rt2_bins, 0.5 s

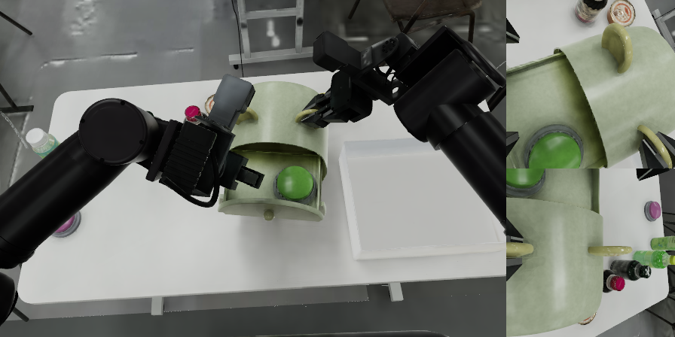R 567 -76 261, 7 64 -77, 99 -11 1, 14. L 452 71 273, 33 -16 -93, -45 -89 -1, 80. Camera 150 -1 909, 43 5 -90, 0 -100 -6

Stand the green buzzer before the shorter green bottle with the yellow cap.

0 128 128 128 128 128 128 254 127 50 119 133 137 107 58
